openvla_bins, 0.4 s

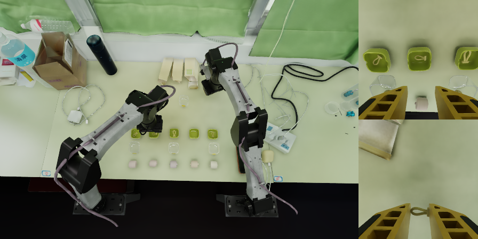R 152 -139 948, -3 21 98, 92 -38 11, 20. L -115 39 838, 0 35 94, 100 1 0, 31. Camera 903, -1 -32 -95

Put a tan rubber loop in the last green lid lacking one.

128 128 128 128 128 128 38 129 128 127 127 128 128 84
